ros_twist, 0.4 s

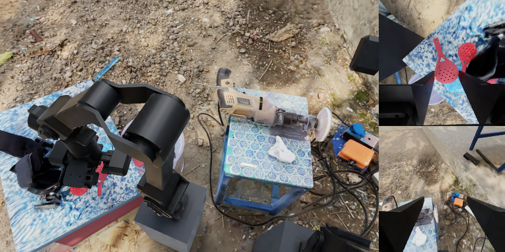R 351 -168 278, 76 0 -65, 1 -100 2, 86. L 10 383 9, -4 1 -100, -23 97 2, 46. Camera -131 70 639, 48 19 -86, 38 -93 0

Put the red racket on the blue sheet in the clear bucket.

right_twist: {linear: {x: 0.000, y: 0.000, z: 0.000}, angular: {x: 0.00, y: 0.00, z: 0.00}}
right_gripper: {position: 0.086}
left_twist: {linear: {x: 0.199, y: -0.027, z: 0.138}, angular: {x: 0.21, y: 0.04, z: -0.68}}
left_gripper: {position: 0.041}
